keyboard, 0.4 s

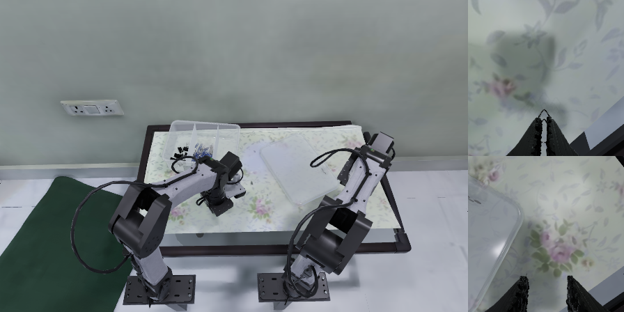R 363 802 429, 20 95 26, 80 -1 -60, 30. L -69 887 386, 0 100 -1, 57 -1 -82, 6. Camera 938, -1 83 56, 100 2 0

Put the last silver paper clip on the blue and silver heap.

L> x3
